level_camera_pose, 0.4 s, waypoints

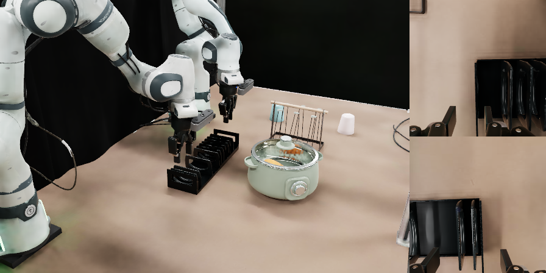R -75 630 1185, 0 100 -2, -47 -1 -88, 72. L 100 626 1530, 1 100 0, -46 1 -89, 36. Camera 761, 0 42 91, 100 0 0
R481657546500600498453499412072 L525657632501600500454501411036

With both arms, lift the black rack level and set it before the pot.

R481651548500600500454500411072 L524650632500600500454500411036
